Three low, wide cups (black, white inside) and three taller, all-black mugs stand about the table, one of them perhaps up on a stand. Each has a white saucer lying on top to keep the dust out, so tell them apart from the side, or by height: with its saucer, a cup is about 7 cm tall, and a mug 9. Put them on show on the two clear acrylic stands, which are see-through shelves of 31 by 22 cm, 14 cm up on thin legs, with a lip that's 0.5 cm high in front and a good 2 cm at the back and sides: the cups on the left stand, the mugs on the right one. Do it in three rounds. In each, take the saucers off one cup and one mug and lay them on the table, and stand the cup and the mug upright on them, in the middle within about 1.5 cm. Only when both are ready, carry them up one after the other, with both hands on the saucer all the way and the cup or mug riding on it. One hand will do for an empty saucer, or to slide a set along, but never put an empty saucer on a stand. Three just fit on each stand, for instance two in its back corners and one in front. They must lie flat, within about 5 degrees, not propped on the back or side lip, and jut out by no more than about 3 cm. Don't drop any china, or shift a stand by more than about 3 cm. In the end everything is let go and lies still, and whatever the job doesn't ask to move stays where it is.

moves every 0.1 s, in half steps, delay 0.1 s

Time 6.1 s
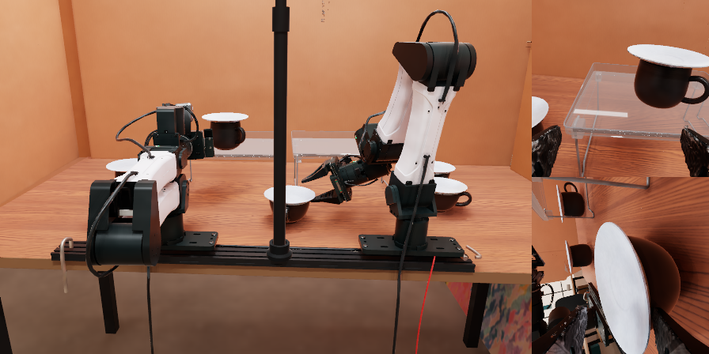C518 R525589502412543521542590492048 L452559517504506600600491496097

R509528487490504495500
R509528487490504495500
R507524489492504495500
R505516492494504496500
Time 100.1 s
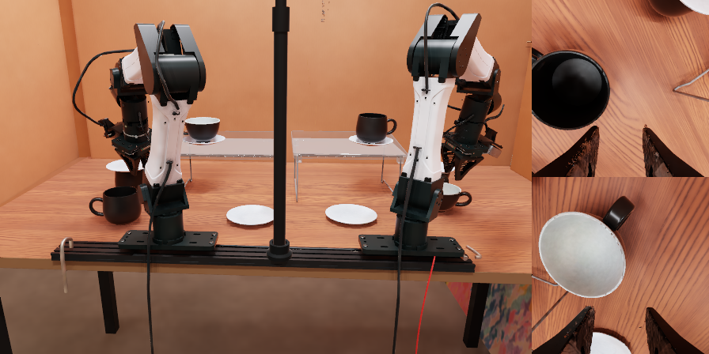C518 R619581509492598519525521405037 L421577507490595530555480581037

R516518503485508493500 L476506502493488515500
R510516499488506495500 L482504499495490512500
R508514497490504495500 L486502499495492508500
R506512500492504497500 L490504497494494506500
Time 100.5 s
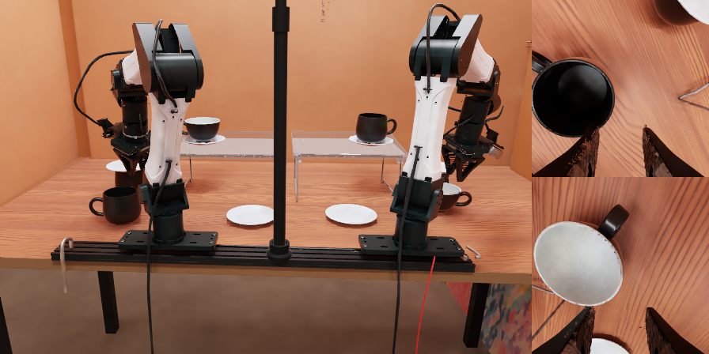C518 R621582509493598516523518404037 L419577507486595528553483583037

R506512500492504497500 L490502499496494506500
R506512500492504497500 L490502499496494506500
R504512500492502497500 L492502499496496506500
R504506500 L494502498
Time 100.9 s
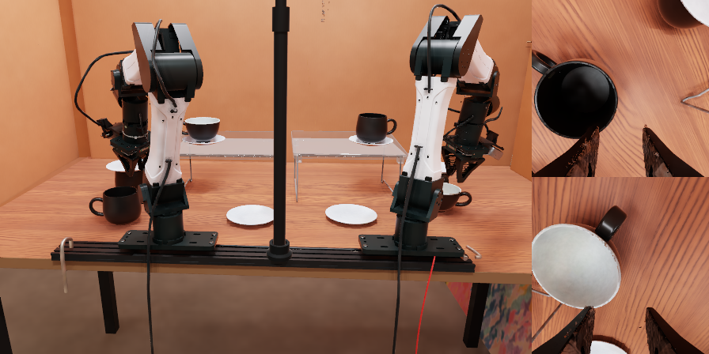C518 R621583509494599514522515404037 L418578507484595527552485584037

R504502500
hold
hold
hold
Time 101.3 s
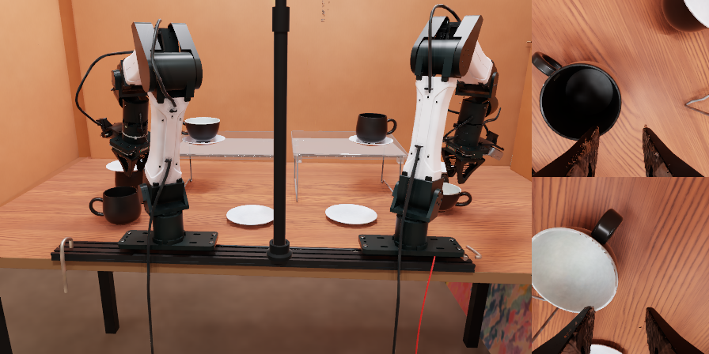C518 R621583509495599512522513403037 L417578507482595526551487585037

hold
R498522506 L496520506
R499542512 L493542511
R492540505 L498542502
R483550491494500506500 L505556488491500493500
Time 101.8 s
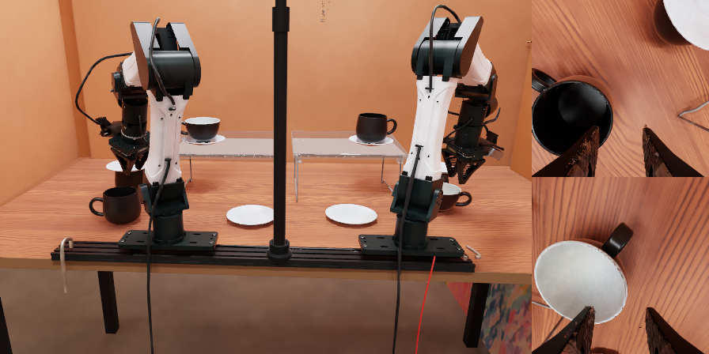C518 R623585512498599515523515404037 L415579511480593529552484584037

R483552489494500506500 L503556488494500494500
R483556491494500506500 L503560488492502495500
R479546485494500506500 L509550483491502493500
R481538485494500506500 L509544483491502493500
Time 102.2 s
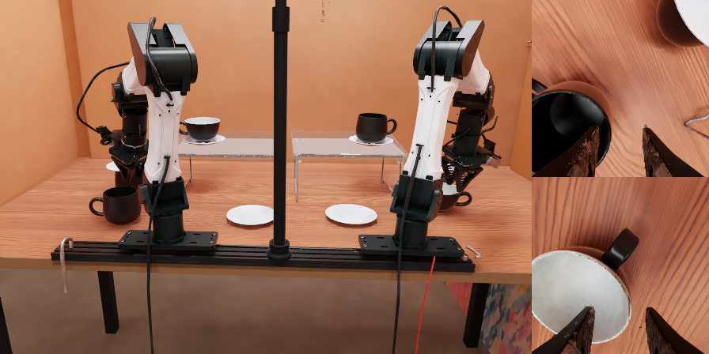C518 R623591513498599515523515404037 L414584512480594529552485584037

R483536485494500506500 L509540485494502494500
R483536487494500506500 L509542485494502494500
R481538483494500506500 L511542483492502495500
R481536485494500506500 L509540483492502495500
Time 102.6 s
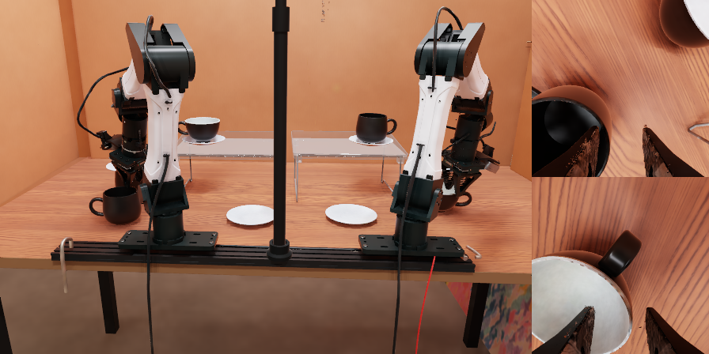C518 R623594514498599515523515404037 L414587513480593529552485584037

R481536485494500506500 L509540481492502495500
R481534483494500506500 L510542477491502493500
R481528481494500506500 L512536477491502493500
R481522481494500506500 L511526481494502494500
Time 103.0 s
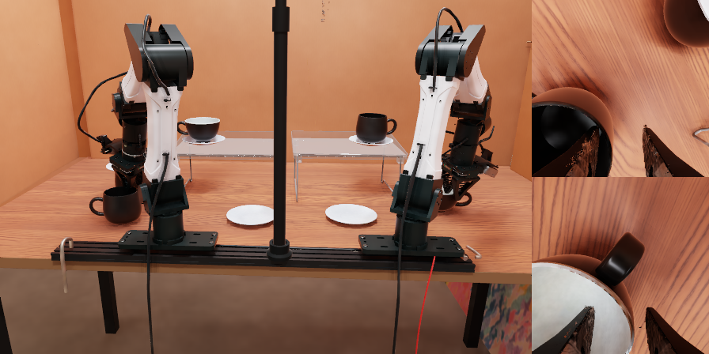C518 R623597514497599515523515404037 L413590514480594528551485584037

R483520483494500506500 L511522483496502494500
R483520483494500506500 L511522483496502494500
R483520483494500506500 L511522481494502494500
R483518485496500504500 L511522481494502494500
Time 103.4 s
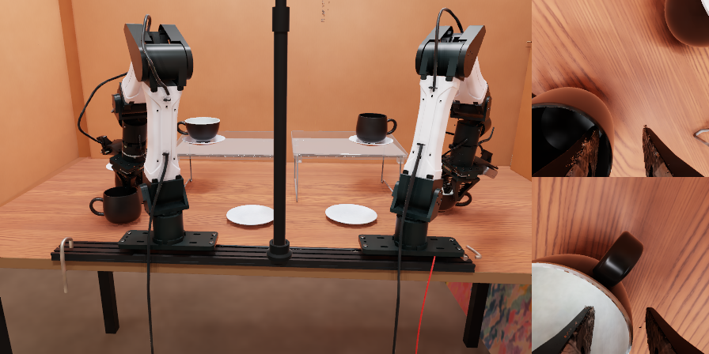C518 R623597514497599514523515404037 L413591513480594528551485585037

R485514487 L509518483496502496500
R491506493 L505512490
L502504496
hold
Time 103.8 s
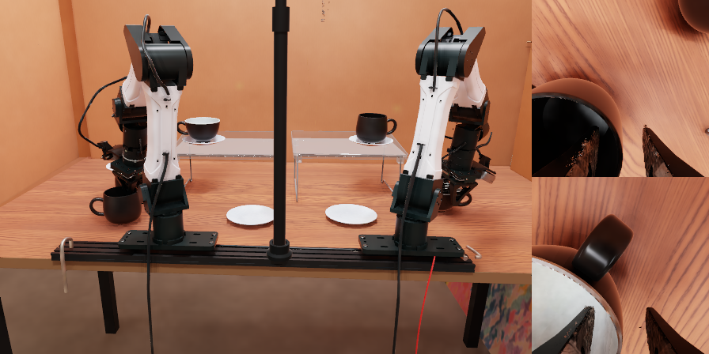C518 R621599512495599512522513403037 L414593511482595526552487585037

hold
R500498500500500500464 L500500500500500500463
R500498500500500500464 L500498500500500500463
R500498502500500500488 L500498500500500500488
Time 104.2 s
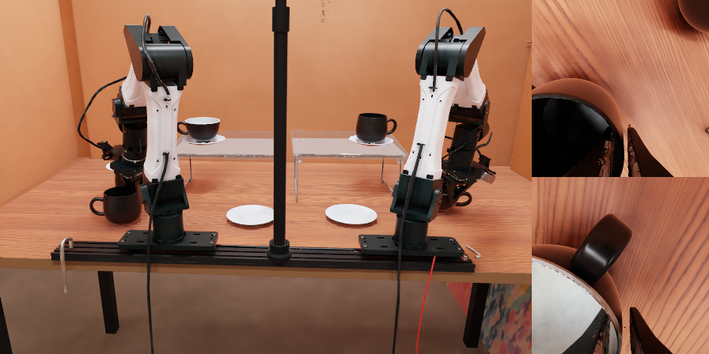C518 R621599512495599512522513403010 L414593511482595526552486584010

R500498500500500500494 L500498500500500500494
R502498500500500500494 L500498500500500500494
R502498500500500500494 L500498500500500500494
R502474500 L500466500
R502450500 L500434498
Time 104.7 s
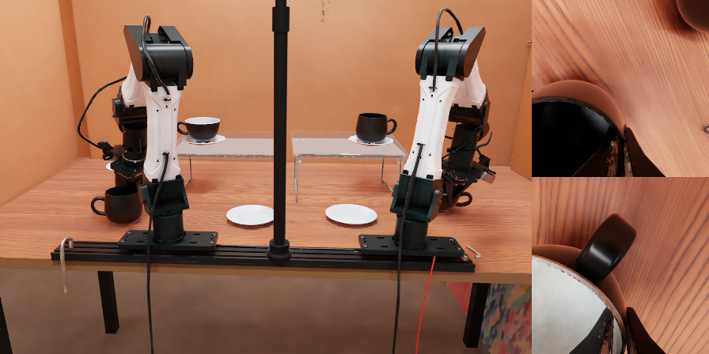C518 R621599512495599513522513403007 L415593511483595526552486584007

R500428498502494496494 L516414505504516500494
R506410504507488491494 L526402524512532505494
R504408502511482487494 L544410531517540507494
R498416496513474485494 L562430526514542505494
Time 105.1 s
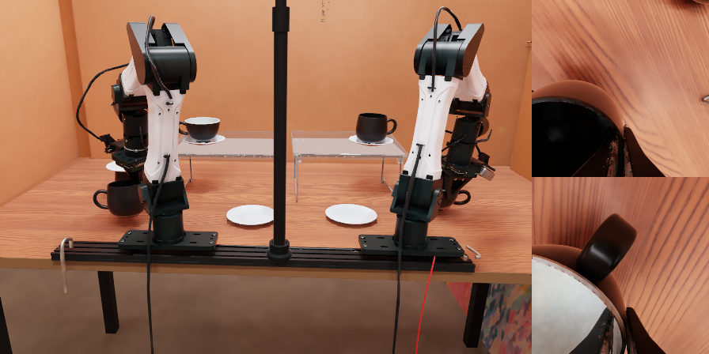C518 R617594507490599505523508403007 L420586507489597521557489581007

R483436487511470487494 L574446521514538503494
R473450482509468489494 L575452519514534503494
R458466477507468491494 L579458517512530503494
R448476474504468496494 L581466510510526501494
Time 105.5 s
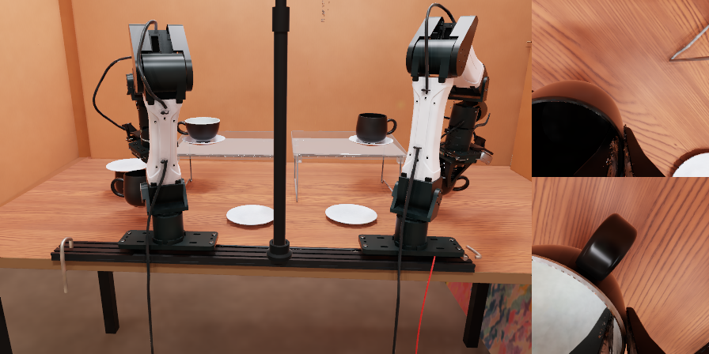C518 R613585504493600507535509407007 L433581508495597525574487566007

R444480480504470496494 L581472508510520499494
R445480486504472498494 L579474505508516501494
R443482490506474498494 L578480501506514502494
R441482492506474498494 L576482499506510502494
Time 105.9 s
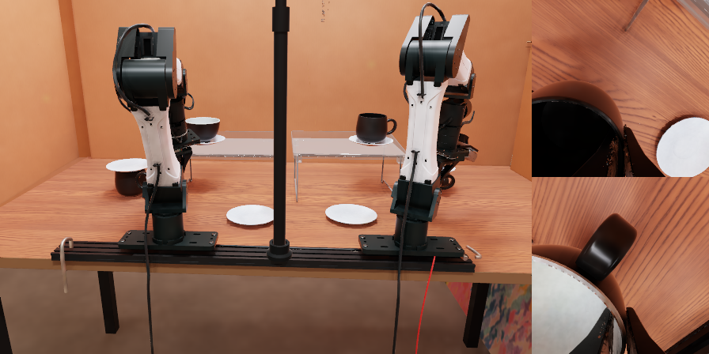C518 R604584500493600505548508413007 L448578508501596527585484551007

R440484496506476498494 L574482501508508501494
R440484498506476500494 L574480501508508503494
R440486502506480500494 L574480503508508503494
R438486504506482502494 L575480505508508503494
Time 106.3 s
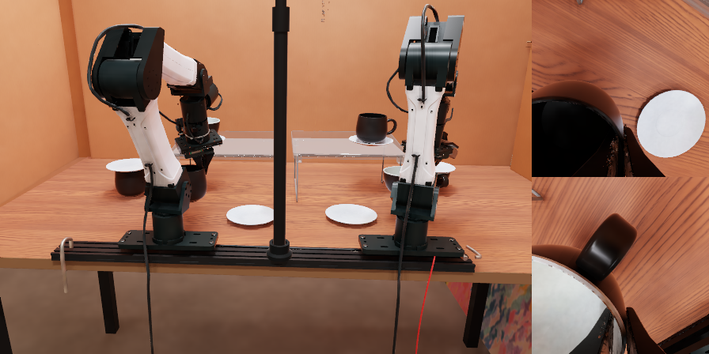C518 R593582499493600505561508421007 L463578506505596527591484539007

R438488506504482502494 L575480511508508501494
R436490508504484502494 L577474517512508501494
R436496508506484504494 L582472522514510499494
R436498508506484504494 L586472524514510499494
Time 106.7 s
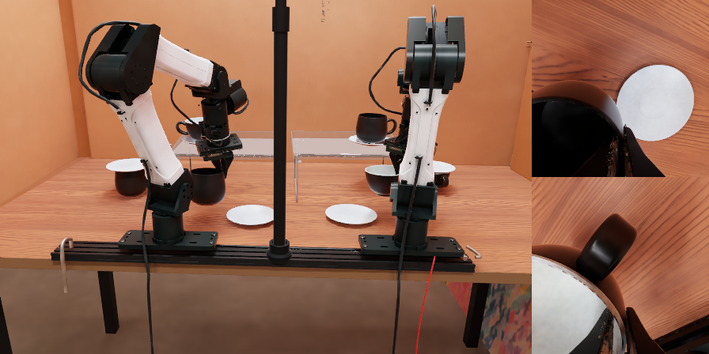C518 R583582500492600503571508430007 L475580504506597524595487529007

R438504508506484506494 L588476524514512499494
R439508514508482505494 L590478522514514499494
R443518510508480505494 L590484522514520499494
R448526506509480507494 L586488522514522499494
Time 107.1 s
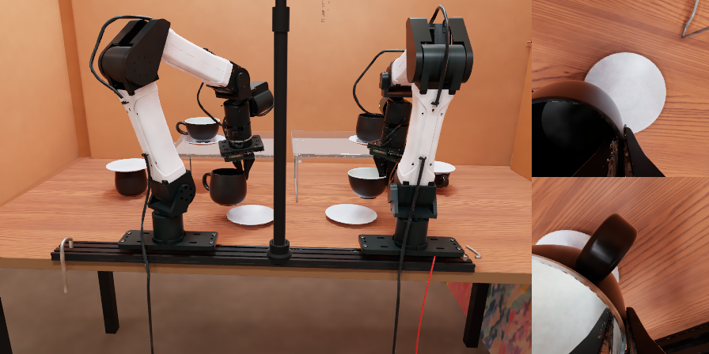C518 R573584500491600503579509440007 L489581504508597524598488517007

R464520502506488506494 L562486522514516497494
R478520502504492506494 L548496521514516499494
R484520505504496506494 L541502519514518499494
R488522503504496506494 L537510515512520501494
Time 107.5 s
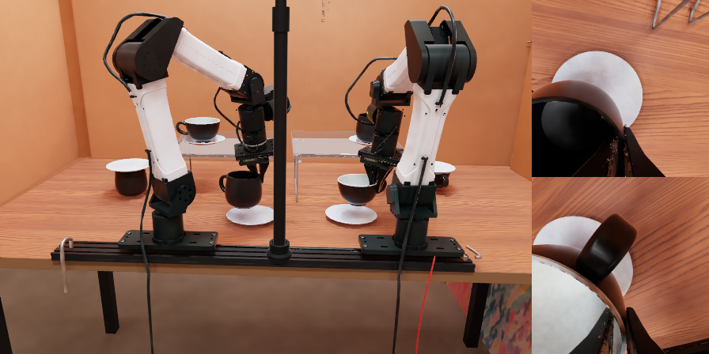C518 R568589500490599504583510446007 L498583505512596525599486507007

R488516501502496506494 L525508510508516503494
R490514503 L513512507506510504494
R490512505 L506516504506506504494
R490514505 L502518502506504504494
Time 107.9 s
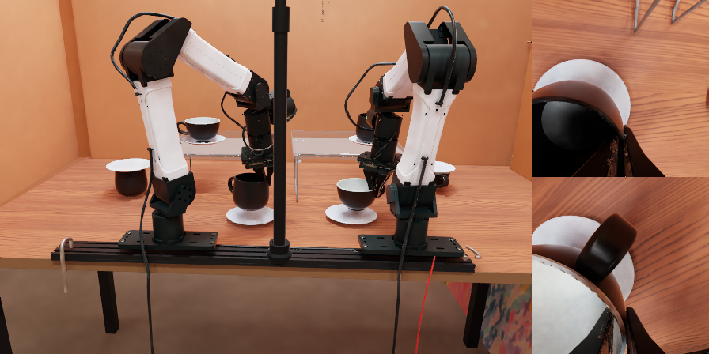C518 R568592500490599505584511447007 L502585506514595527599485500007

R490514503 L500518500504504504494
R490514503 L502516504504504504494
R492512503 L502516504504502504494
R492510505 L502514504
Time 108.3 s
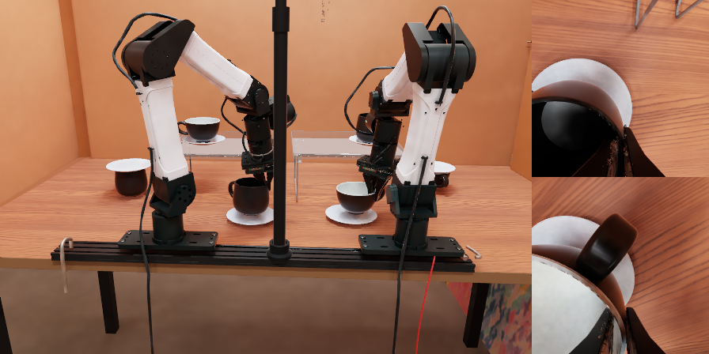C518 R568594500490599505584511447007 L502588506514595527599486499007

R492506505 L500508504
R492502505 L502502504
R492500505 L502500506506502502494
R492500505 L502500506506502502494
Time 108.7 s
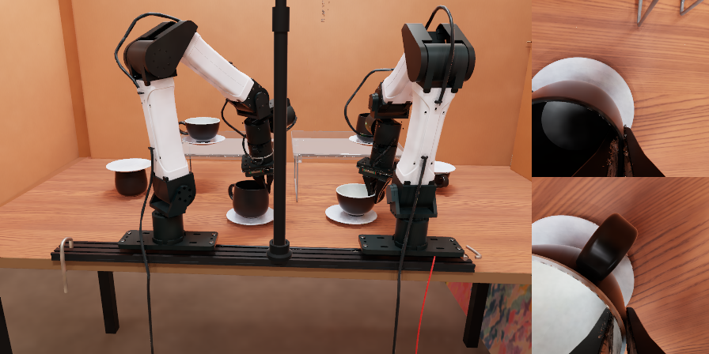C518 R568595500490599505584511447007 L502590506514596526599486499007

R492500505 L502498504
R492500505
R496500502
L500498504
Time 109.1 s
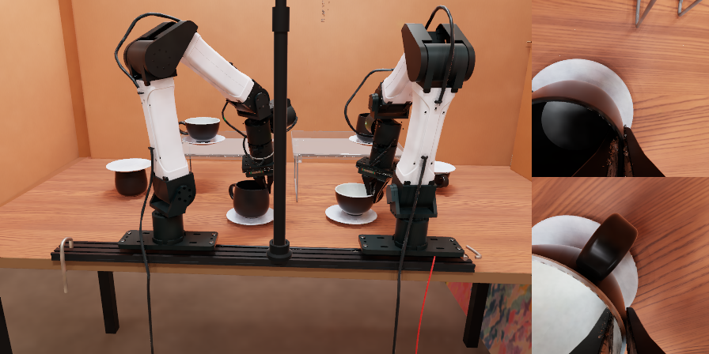C518 R567595500488599506584513447007 L502590506513595528599487498007

hold
hold
hold
hold
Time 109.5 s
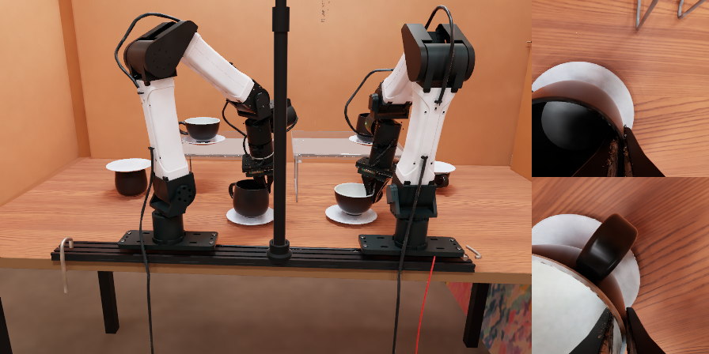C518 R567595500488599506584513447007 L502590506513595529599487498007

R496502502 L500502498
R492506505 L496506496
R492512505 L496512496
R496516500 L494516496
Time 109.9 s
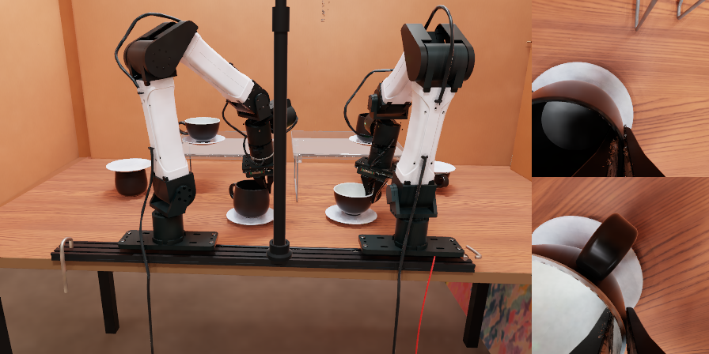C518 R566596501487599506585514449007 L502590506513595529599487498007

R500512496 L498510498
R500506494 L496506498
L498504498
L498504498
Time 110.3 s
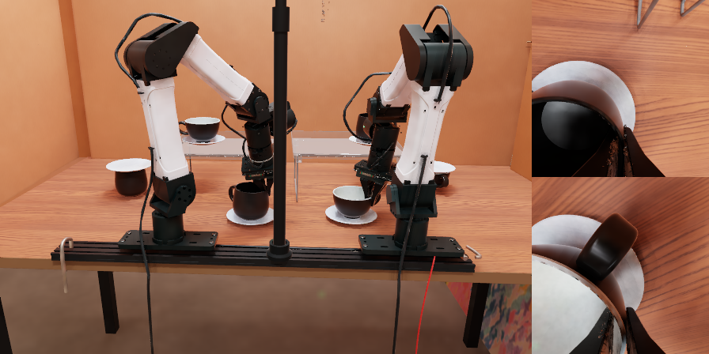C518 R566598501487599506585514449007 L502591506513595529599487498007

R500500500500504498524 L498504498498500500524
R500500500500504500524 L498504498498500500524
R500500498498504498516 L498504498498500500517
L498504496
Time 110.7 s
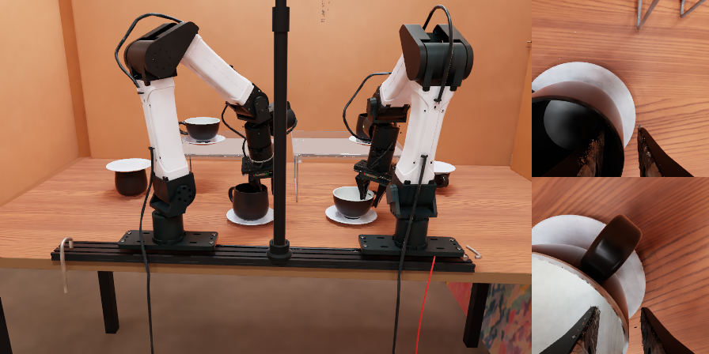C518 R566598501487599506585514449029 L502591506513595530599487497029

L498504496
L498504498
R508470497 L493480490
R510440495 L491456481
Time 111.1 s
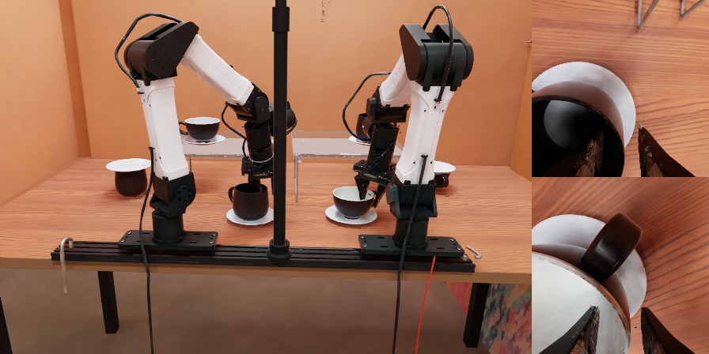C518 R565598500487599505584513447030 L502592506513595529599487497030

R496414504517502507496 L488430475499498492496
R481402517533506516500 L497402482505496482500
R456424505538508521500 L491404485504494470500
R434450499536510528500 L483416483502490464500
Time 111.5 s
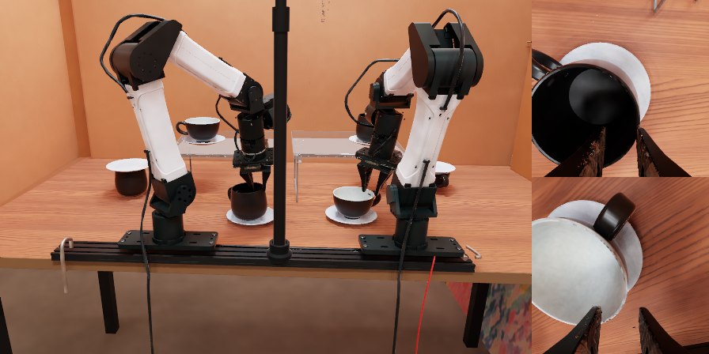C518 R564587498485598510583518447027 L496585501511596526599489498027

R419478486528510528500 L468438478497490460500
R418500470518512529500 L456460469493490462500
R420510467514514529500 L445484464490494465500
R424512469514516527500 L447494464489496463500
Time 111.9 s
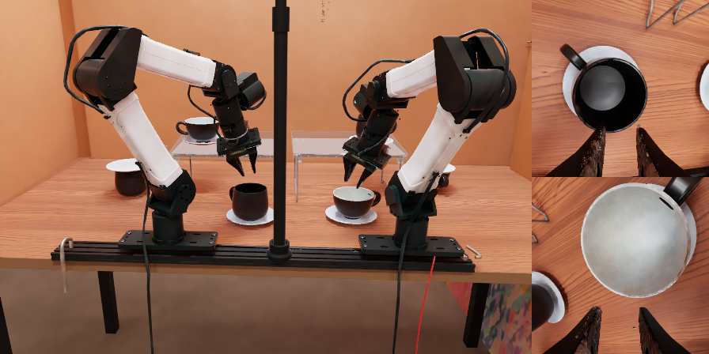C518 R551583497472591529579539453027 L489575499526592530595470506027

R426514471512516525500 L449504465489500461500
R432518473510518523500 L456510467491502459500
R438522476510520523500 L464520470493506456500
R442524480510522523500 L472524474497510454500
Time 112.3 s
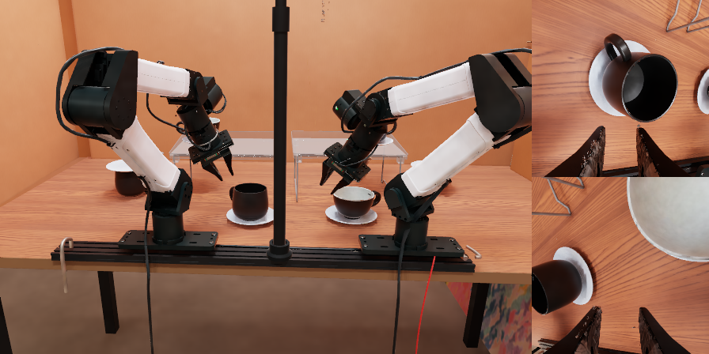C518 R535584491457582537571556458027 L476578496538587530587455519027

R445530486509524521500 L484532477501512452500
R447534490509524521500 L495534484505514452500
R454546497507524520500 L507540491509512453500
R460558501505522516500 L512542501511510455500
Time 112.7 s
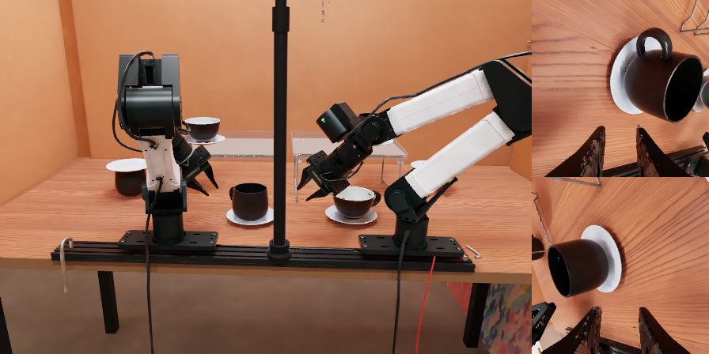C518 R520586488444570545558572462027 L468586493553580528576440527027

R470564506505520510500 L519538507513508459500
R480560507502516506500 L521530507512506465500
R491552511502514504500 L521522507510502469500
R501536508502510500500 L517504507508500477500
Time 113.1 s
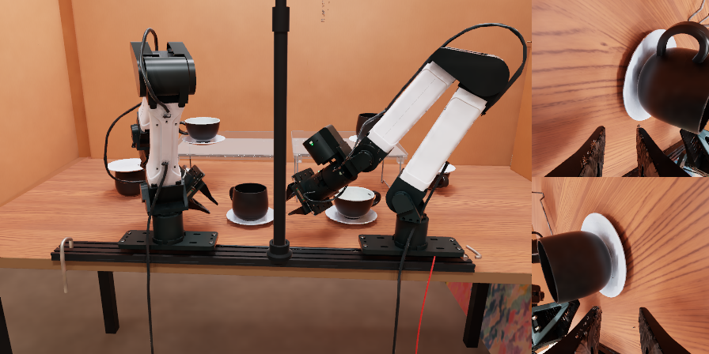C518 R512595488440563550549578461027 L468597494566570527565429526027

R504532506502508496500 L517500507507500479500
R499524508504506500500 L517502509507498483500
R497526508504506500500 L515504507505498484500
R502528506502504496500 L516502503501498484500
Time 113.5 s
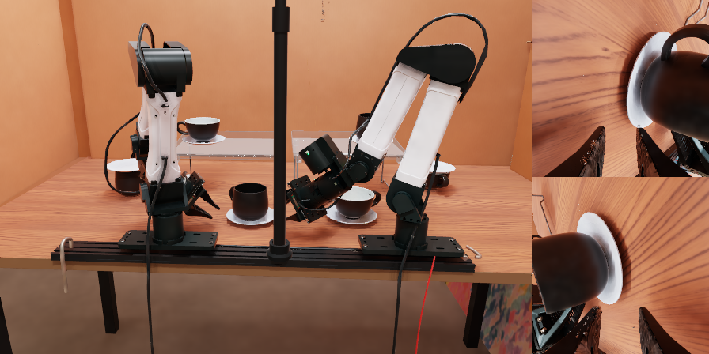C518 R509599489439560551545580460027 L469600495570566529561425524027

R504526504502504496500 L514502503501496484500
R502520506 L514500503501496484500
R502520504504504498500 L514500503499496482500
R502520506 L514498505499496484500
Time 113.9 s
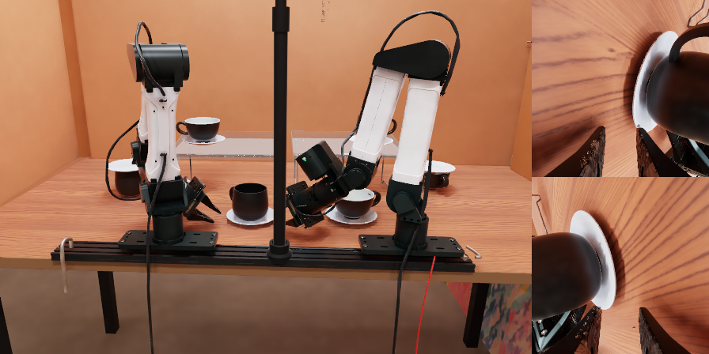C518 R508602489439560552544580460027 L470603495571564529559423523027

R506516504 L512494503499496486500
R510512503 L510490503499496486500
R508504503 L510488503499496488500
R508504505 L510488503501498490500
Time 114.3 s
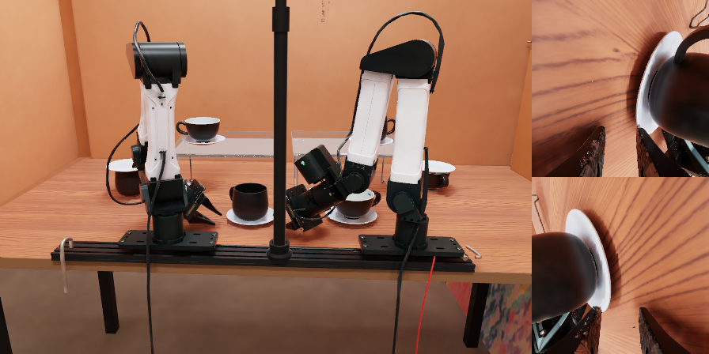C518 R507604489439560552544580460027 L471604495573562529557422525027

R508504505 L508486503501498490500
R508504503 L506486506503498490500
R506502502 L506488506503498492500
L504490504502498494500
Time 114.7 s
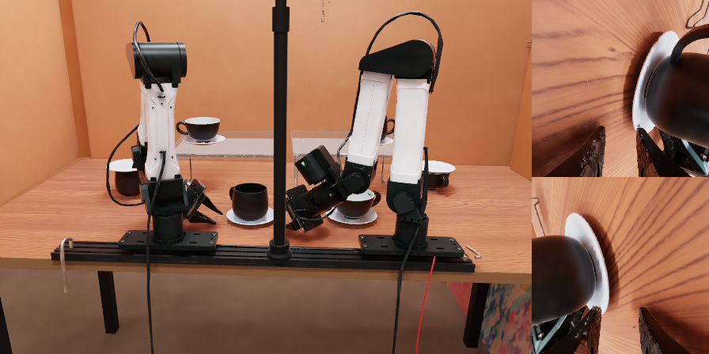C518 R508604489440560553545580460027 L471603495574560529555420525027

L502494502
hold
hold
hold
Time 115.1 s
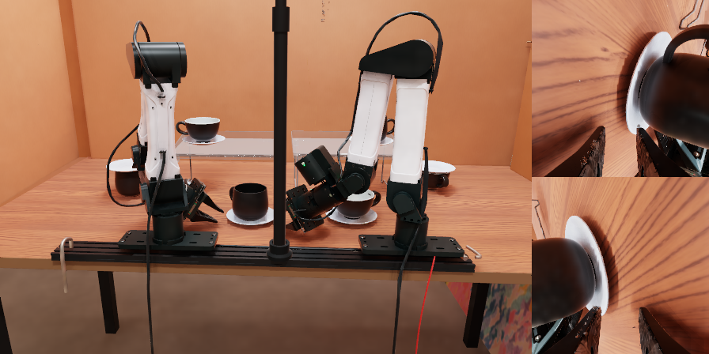C518 R508604490441560554545580460027 L472602495575559530553419525027

hold
hold
hold
hold
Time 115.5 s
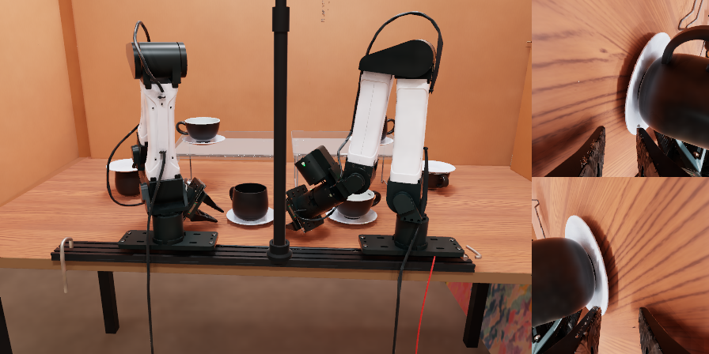C518 R508604490441560554545580460026 L472602495575558530553419525027

R487514509 L503518508
R477526516 L507530516
R479528513 L509530507494500498500
R477520516 L518524493488500497500
R485524513 L520522495490500499500
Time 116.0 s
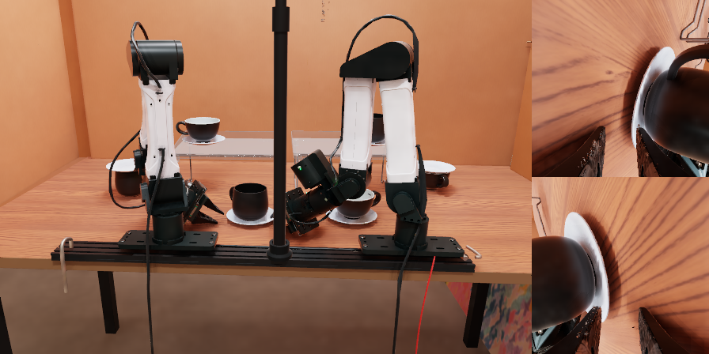C518 R505606491439558555543582462026 L472605499575558533553418522027

R483522515496498496500 L524520494488500501495
R487522517494498494500 L523520490484498501495
R491522513493498492500 L517520491484498503500
R493520511493498492493 L514516493486496505500
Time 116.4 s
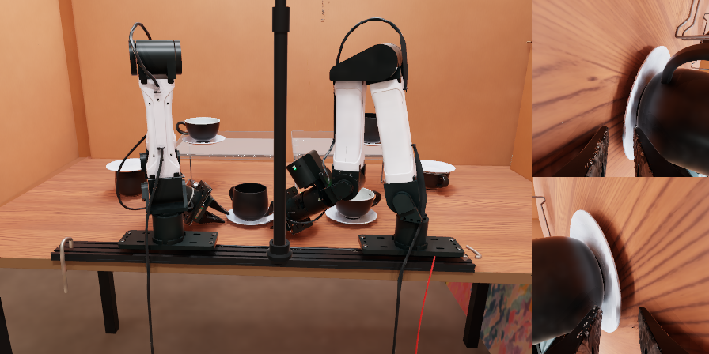C518 R502606494438556555542583463026 L476605500576556533552417520022

R491516511494498494493 L512514495488496505500
R491514513494498494500 L510514495488496507500
R489510513494498496495 L508512499490496507493
R489510513496500496495 L508510499492496507493
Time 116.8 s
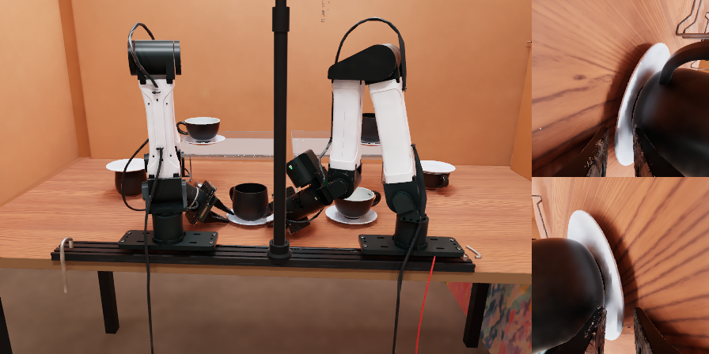C518 R501607495439558555543582462018 L478605500577556531551417523020

R491508511 L504508500494498506500
R491506511 L500506502496498506500
R495506508 L498506502
R495506508 L498506502
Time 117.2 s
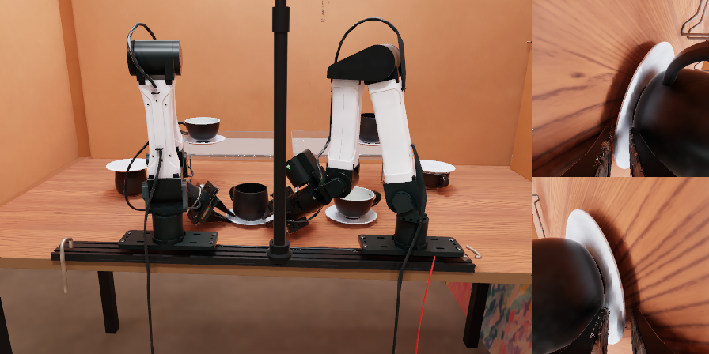C518 R500607495439558554544581462015 L479606500576558530552418525016

R495506508 L498506502
R495506508 L500506500
R496506506 L498506502
R500506502 L498506502
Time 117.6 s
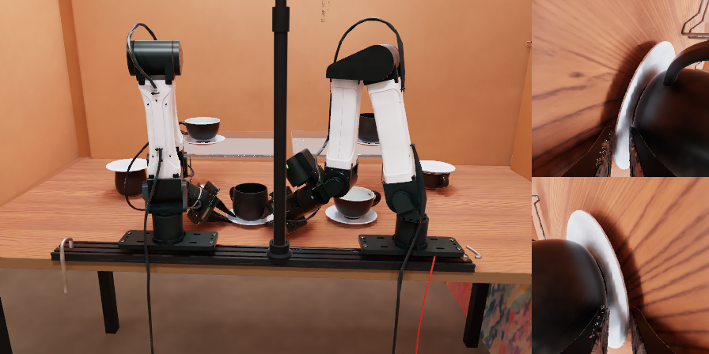C518 R499607496440558554544581461014 L480606500576558530552419525015

R502506500 L496506502
R502506500 L496506500
R502506500 L496504500
R504504498 L496504500
